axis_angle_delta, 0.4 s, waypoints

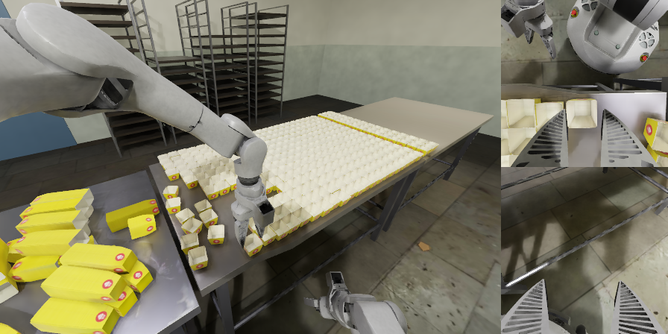R 421 -235 -224, 48 0 -88, -2 -100 -1, 119. L 480 35 72, -1 -1 -100, -53 85 0, 62. Base. Camera 42 27 631, 84 1 -54, 0 -100 -2

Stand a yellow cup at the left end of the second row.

right position: 0.0 0.0 0.0
left position: 3.0 1.5 1.0; rotation: -0.25 -0.16 -0.95 10.2; gripper: 6.3
base: 0.0 0.0 0.1
